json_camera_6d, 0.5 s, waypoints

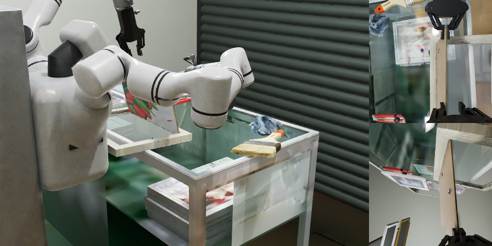R -53 -123 1311, -53 -3 85, -79 39 -48, 6. L -150 -210 1393, 17 89 43, -79 38 -48, 30. Camera 494, 0 -95 -32
{"right": {"position": [-0.053, -0.123, 1.311], "rotation": [0.310, 0.922, 0.233, -0.787, 0.386, -0.480], "gripper": 0.006}, "left": {"position": [-0.150, -0.210, 1.393], "rotation": [0.593, 0.255, -0.764, -0.787, 0.383, -0.483], "gripper": 0.030}}

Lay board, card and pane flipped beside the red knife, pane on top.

{"right": {"position": [-0.053, -0.123, 1.311], "rotation": [0.310, 0.922, 0.234, -0.788, 0.387, -0.479], "gripper": 0.000}, "left": {"position": [-0.137, -0.167, 1.415], "rotation": [0.593, 0.262, -0.762, -0.789, 0.379, -0.483], "gripper": 0.030}}
